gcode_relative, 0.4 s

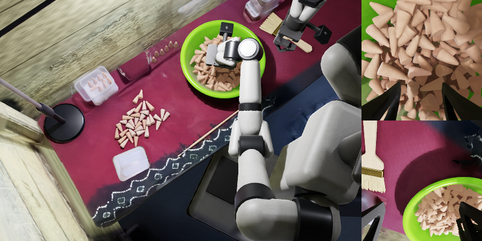R 166 -391 199, -1 -1 -100, 1 100 -1, 89. L 334 -279 88, 7 -28 -96, -96 -28 1, 50. Camera 241 249 1168, 11 -24 -96, -90 -44 1

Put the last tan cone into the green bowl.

T2 G91 G1 X1.7 Y-0.4 Z56.6 A-0.1 B-0.2 C0.1 S50.0
